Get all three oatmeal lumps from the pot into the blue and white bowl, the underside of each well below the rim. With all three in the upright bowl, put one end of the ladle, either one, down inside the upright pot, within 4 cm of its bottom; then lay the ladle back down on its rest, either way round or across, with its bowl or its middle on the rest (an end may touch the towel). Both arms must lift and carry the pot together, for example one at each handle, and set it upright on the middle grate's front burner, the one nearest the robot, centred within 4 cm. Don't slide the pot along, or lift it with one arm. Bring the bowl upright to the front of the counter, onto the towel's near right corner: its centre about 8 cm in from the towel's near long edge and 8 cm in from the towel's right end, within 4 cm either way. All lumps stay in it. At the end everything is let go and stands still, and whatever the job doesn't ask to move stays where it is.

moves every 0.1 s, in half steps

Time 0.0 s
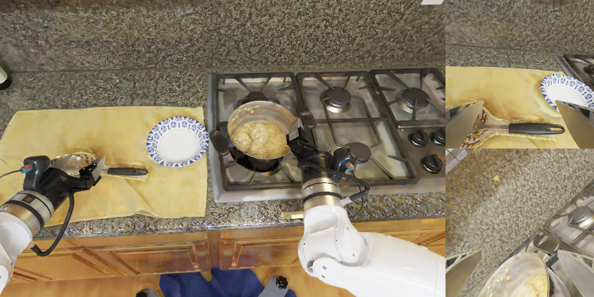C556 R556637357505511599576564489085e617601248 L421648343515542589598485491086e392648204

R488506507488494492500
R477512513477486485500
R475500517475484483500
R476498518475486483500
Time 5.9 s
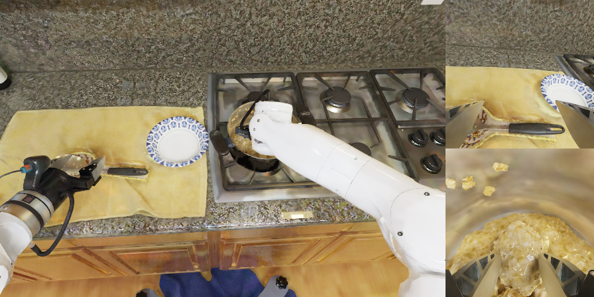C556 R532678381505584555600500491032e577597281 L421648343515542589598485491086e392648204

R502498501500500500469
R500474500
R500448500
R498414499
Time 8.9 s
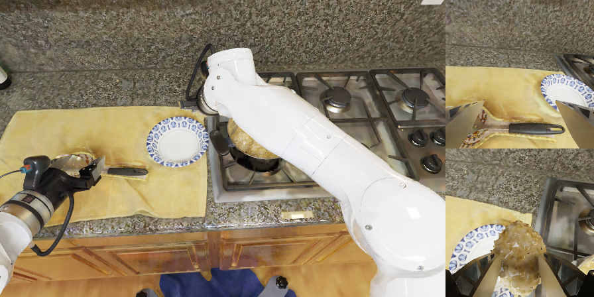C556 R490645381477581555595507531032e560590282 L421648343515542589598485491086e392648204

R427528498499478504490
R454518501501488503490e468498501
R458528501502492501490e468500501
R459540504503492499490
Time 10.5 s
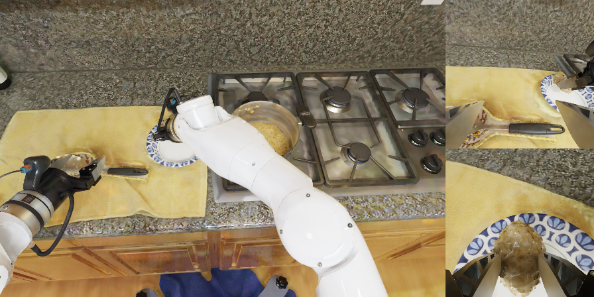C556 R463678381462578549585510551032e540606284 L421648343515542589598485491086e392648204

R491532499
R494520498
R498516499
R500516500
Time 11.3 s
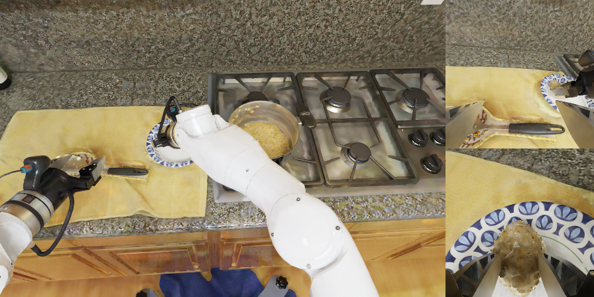C556 R462685381462579548585510551032e538610284 L421648343515542589598485491086e392648204

R498512499
R500506500500498500520
R498500499500498500520
R500502500501500498517
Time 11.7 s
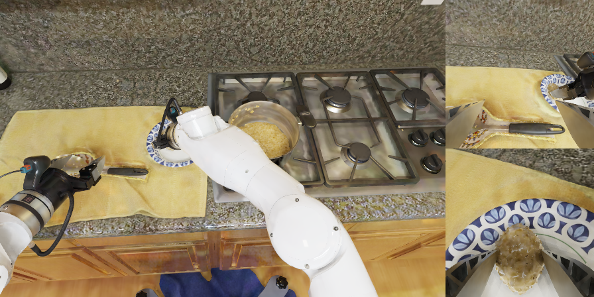C556 R462686381461579548585511551049e538610284 L421648343515542589598485491086e392648204

hold
hold
hold
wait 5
R504466501
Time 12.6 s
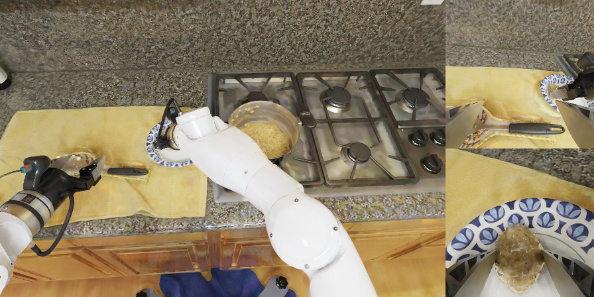C556 R462686381462579548585510551051e538610284 L421648343515542589598485491086e392648204

R507434500
R522396503503494502500
R536386500503488502500
R553382499503486502508
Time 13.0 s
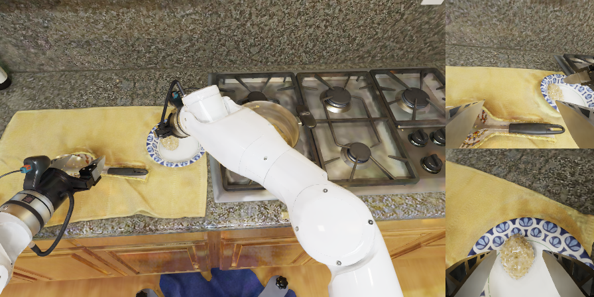C556 R466667380459578547582510557052e546599284 L421648343515542589598485491086e392648204

R557386497504486501508
R571406494504482501509
R585426494506476502505
R594458495504476501507
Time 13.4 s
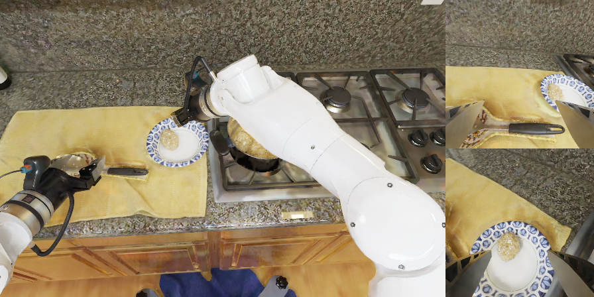C556 R477651378452576543573508568062e559589282 L421648343515542589598485491086e392648204

R587476495504476501505e557470483
R575488492504476501500e544476484
R583494495506478499500
R583498495506478499500
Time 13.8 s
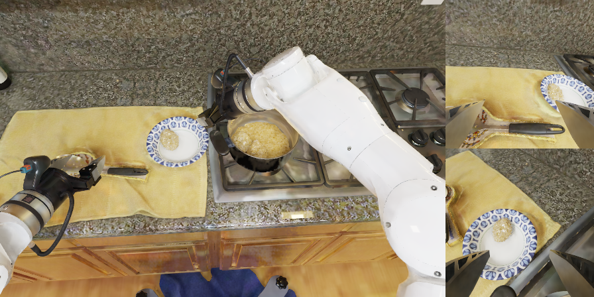C556 R494647376443574535558506582066e570585279 L421648343515542589598485491086e392648204

R584500493504478501500
R559498498503486499500
R559506498503486499508
R562510493504476501508
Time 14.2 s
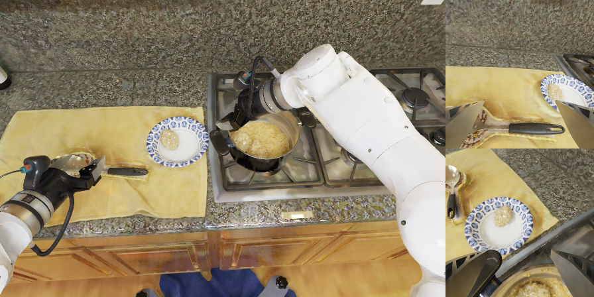C556 R506648374438573528544503590071e575586278 L421648343515542589598485491086e392648204

R573518498504480501500
R557540501504486501500
R537554498503486499500
R529562495500488500500
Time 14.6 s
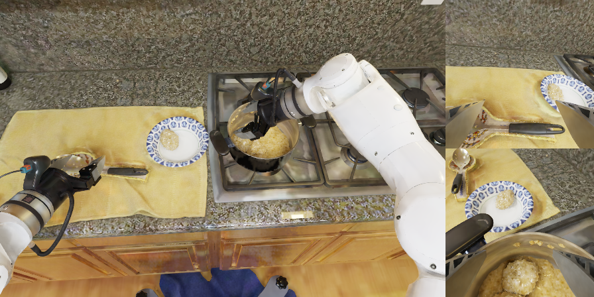C556 R515655374435572523533500594074e577592279 L421648343515542589598485491086e392648204

R524548499500490500500
R516528498
R507522500
R502522501
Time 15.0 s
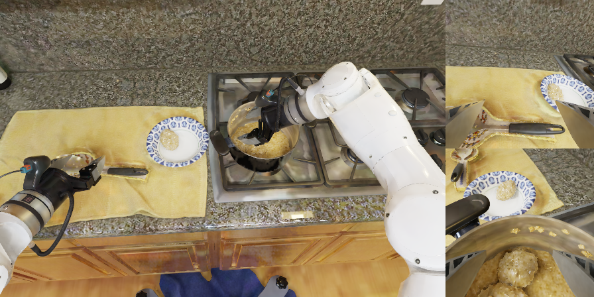C556 R518661373434572520529500596074e576596281 L421648343515542589598485491086e392648204

R503528499
R503524499
R502518501
R503516499
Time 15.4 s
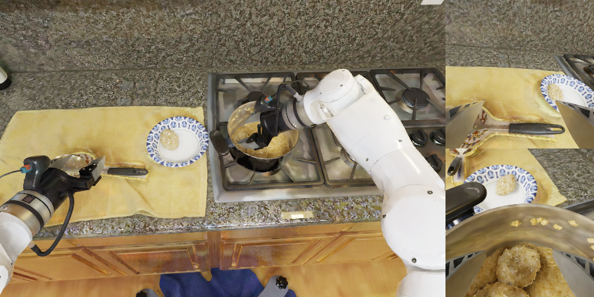C556 R518666373434572520529500596074e577598281 L421648343515542589598485491086e392648204

R504516501
R503514502
R503514499
R502506501
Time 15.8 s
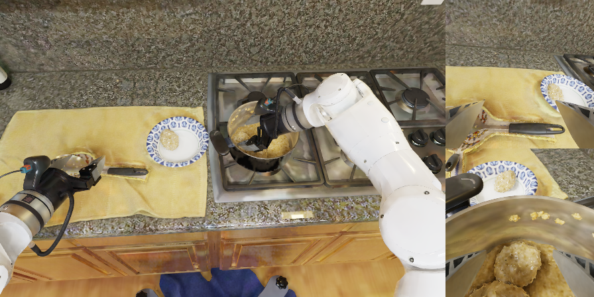C556 R518668373434572520530500596074e577599281 L421648343515542589598485491086e392648204

hold
hold
hold
R502512501
R500526500
